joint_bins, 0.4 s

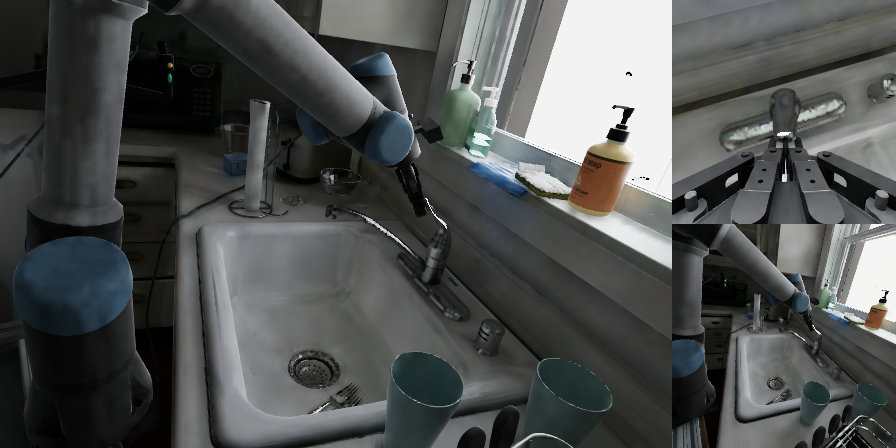R joints -186 -81 112 -148 -104 26, 602 14 186, 41 -29 -87, -58 -82 0, 1. Camera -38 -497 490, 59 69 -42, 80 -59 14

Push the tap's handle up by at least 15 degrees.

125 132 120 131 129 125 1
